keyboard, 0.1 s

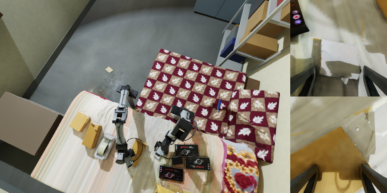R -122 1279 -185, 36 80 -49, -84 5 -53, 71. L 125 1300 -133, -37 71 -60, -84 3 54, 80. Camera 1331, 0 96 29, 100 0 0

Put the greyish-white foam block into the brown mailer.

L> x5
